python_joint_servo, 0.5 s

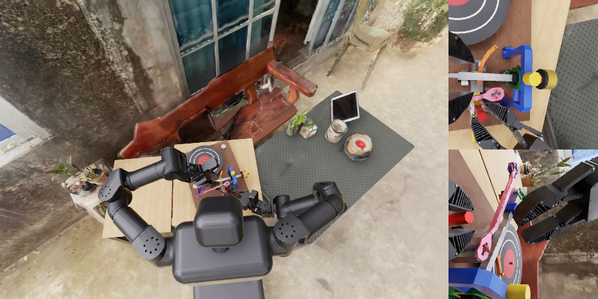R joints -79 -63 143 -127 -44 -35 -26, 299 -41 120, 54 82 -17, 82 -56 -9, 21. L joints -84 46 -71 -126 99 72 11, 352 10 180, 13 -50 -85, -97 -25 -1, 36. Camera -93 -20 1300, 49 -3 -87, -9 -100 -2
right.servo_j([-1.385, -1.107, 2.489, -2.216, -0.766, -0.612, -0.451])
right.gripper.move(0.021)
left.servo_j([-1.467, 0.800, -1.247, -2.201, 1.727, 1.265, 0.185])
left.gripper.move(0.036)

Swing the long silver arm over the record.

right.servo_j([-1.385, -1.107, 2.489, -2.216, -0.769, -0.612, -0.449])
right.gripper.move(0.020)
left.servo_j([-1.458, 0.803, -1.251, -2.204, 1.687, 1.261, 0.153])
left.gripper.move(0.020)
